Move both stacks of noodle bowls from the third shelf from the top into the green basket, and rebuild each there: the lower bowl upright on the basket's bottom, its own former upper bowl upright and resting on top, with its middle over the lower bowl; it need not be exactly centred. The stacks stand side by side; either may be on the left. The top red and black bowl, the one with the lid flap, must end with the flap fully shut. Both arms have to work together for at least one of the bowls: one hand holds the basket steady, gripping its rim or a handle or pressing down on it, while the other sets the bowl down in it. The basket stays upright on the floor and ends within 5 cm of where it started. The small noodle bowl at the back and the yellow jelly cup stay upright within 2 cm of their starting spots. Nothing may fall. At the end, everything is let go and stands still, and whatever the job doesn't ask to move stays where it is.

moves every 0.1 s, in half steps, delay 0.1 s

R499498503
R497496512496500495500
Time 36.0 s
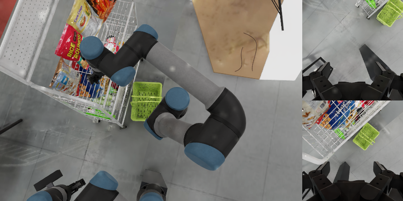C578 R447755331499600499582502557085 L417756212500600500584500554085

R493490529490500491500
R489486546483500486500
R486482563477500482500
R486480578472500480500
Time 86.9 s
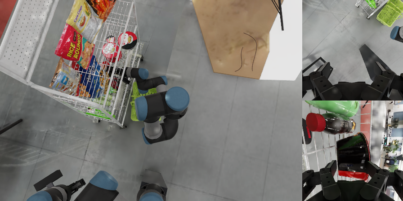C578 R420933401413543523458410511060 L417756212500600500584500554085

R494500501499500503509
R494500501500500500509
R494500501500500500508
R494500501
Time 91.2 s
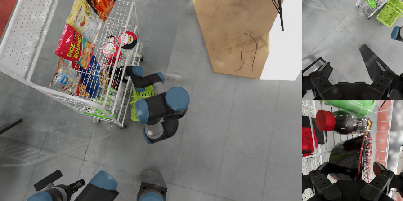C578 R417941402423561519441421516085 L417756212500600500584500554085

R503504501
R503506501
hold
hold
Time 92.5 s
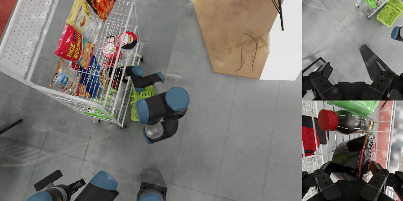C578 R418942402424563519439422516074 L417756212500600500584500554085

hold
hold
hold
hold
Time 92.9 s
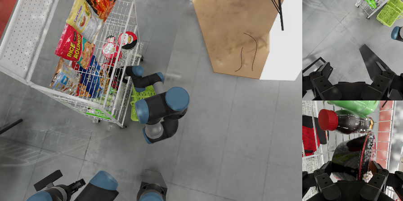C578 R418942402424562519440422516074 L417756212500600500584500554085

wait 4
R500490500
R500478500
R514468496
R529466492
R525478493
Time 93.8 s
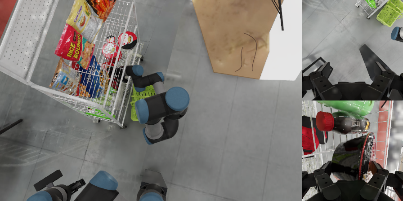C578 R420937401424562519440422516074 L417756212500600500584500554085

R510490498
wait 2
R507500501
R529504501500498496490
R557506497501494493490
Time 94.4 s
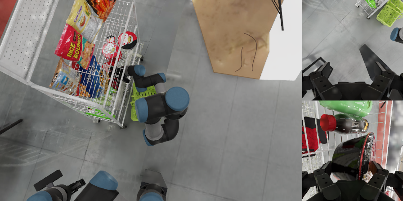C578 R423936401424563518439422516074 L417756212500600500584500554085

R581506491502492490490
R594502485503490492490
R595498478504490494490
R589492474505490496490
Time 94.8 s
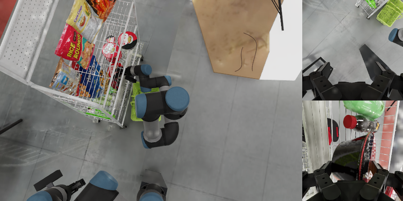C578 R439937398427567515434425511074 L417756212500600500584500554085

R575488472504490498490
R557486475503492501490
R534490483
R514496492
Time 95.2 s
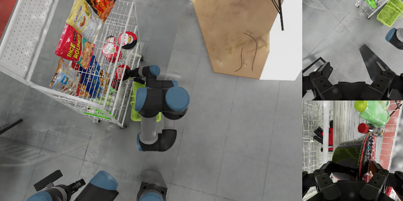C578 R450935394426566513434425506074 L417756212500600500584500554085

hold
hold
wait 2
R509500500
R532502499499502498490
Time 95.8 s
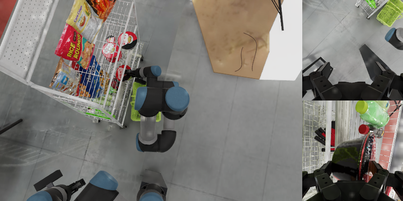C578 R451935394426566513434425506074 L417756212500600500584500554085

R564506496497506499490
R587506490496508500490
R598502484494510502490
R593494477495510504490
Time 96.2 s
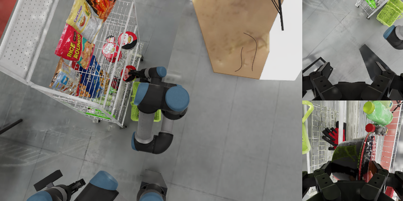C578 R465936392427567514434425510074 L417756212500600500584500554085

R581488471497510508490
R564484472500508509490
R547482477501508508490
R529486485501506506490
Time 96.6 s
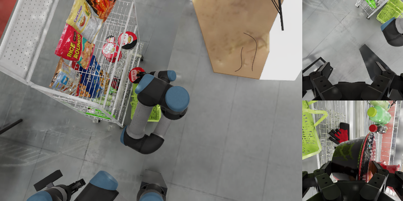C578 R478933387424563518439422515074 L417756212500600500584500554085

R512494493
hold
hold
hold
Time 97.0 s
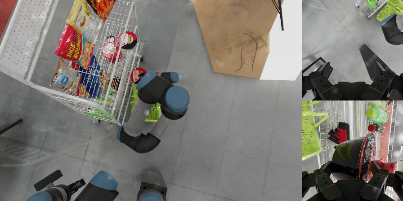C578 R479932386424562519440421516074 L417756212500600500584500554085

hold
R498508496504492494490
R496528486513472479490
R497556477525444463490
R501576478537420449490
R506582489545404443490
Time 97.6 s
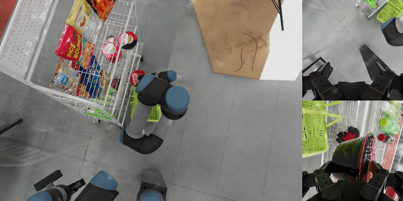C578 R479941383433574507426435486074 L417756212500600500584500554085

R508574503547400442490
R507560517543408449490
R505542522536424458490
R502524519523450473490
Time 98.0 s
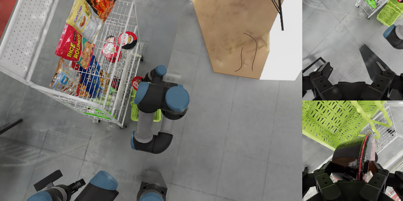C578 R480952385461592499435471430074 L417756212500600500584500554085

R500510511511478486490
R500502504503496497490
hold
hold
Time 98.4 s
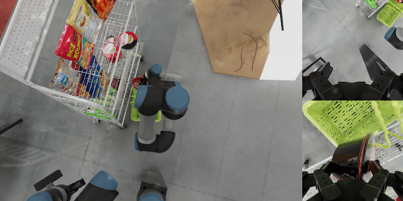C578 R480953386466594500441478423074 L417756212500600500584500554085

hold
R501510497501488493490
R505532487508464479490
R510554478514432461490
R515562478517414453490
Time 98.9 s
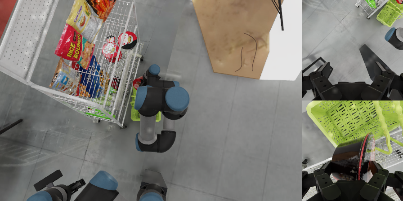C578 R481958384477597498455488411074 L417756212500600500584500554085

R511552486515416454490
R508532494512440467490
R502514499505472482490
R501504502500492496490
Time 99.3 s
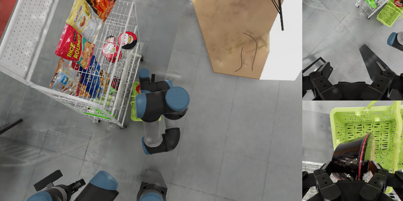C578 R483965381500600501493501400074 L417756212500600500584500554085

hold
hold
hold
hold
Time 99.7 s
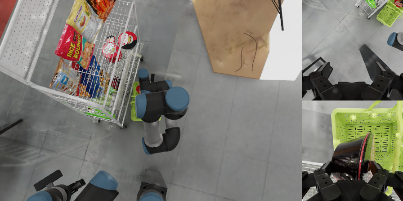C578 R483965382500600500494500400074 L417756212500600500584500554085

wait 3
R500508500
R498534496494500501490
R499568492487500499490
R499602487478500501490
R498626481474498500490
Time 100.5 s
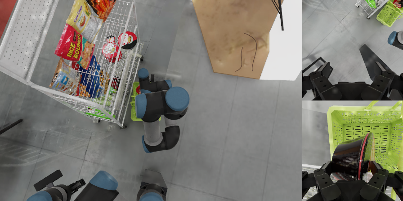C578 R483976380500600493494493400074 L417756212500600500584500554085

R497642473468498501490
R498646466466498502490
R500644459462500503490
R498636451462500503490
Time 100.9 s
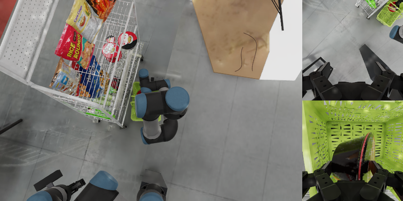C578 R482999374500596472495472404074 L417756212500600500584500554085

R498624446461500502490
R499606444464500503490
R500588445467502504490
R499568448471502504490
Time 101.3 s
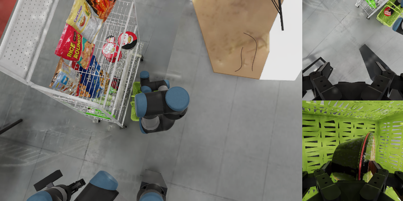C578 R482999363498586449495449414074 L417756212500600500584500554085

R498550455475502502490
R498534466481502502490
R500518480487502501490
R501506493
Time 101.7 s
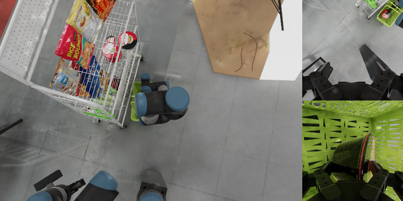C578 R482999356497579438495438421074 L417756212500600500584500554085

R500500500
hold
hold
hold
R498500494501500502514
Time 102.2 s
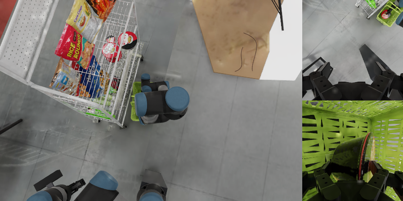C578 R482999355497578438495438422074 L417756212500600500584500554085

R497500488501500502511
R498502496504500500511
R500502511508500499500
R501500522511500500500
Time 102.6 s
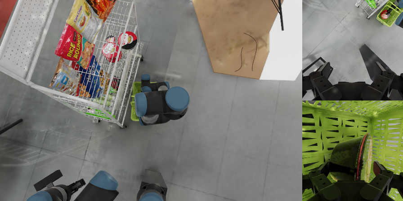C578 R482999356496580440495440420085 L417756212500600500584500554085

R501498522511500500500
R500496520511500500500
R502498519510500498500
R502498519511500500500
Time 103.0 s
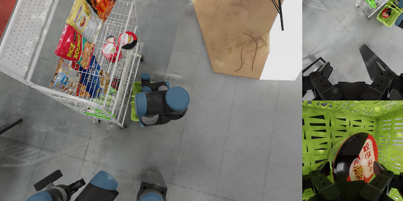C578 R482999360496584445495445417085 L417756212500600500584500554085

R502498521509500500500
R500496500500500500500
R499496478491500500500
R498494466485500500500
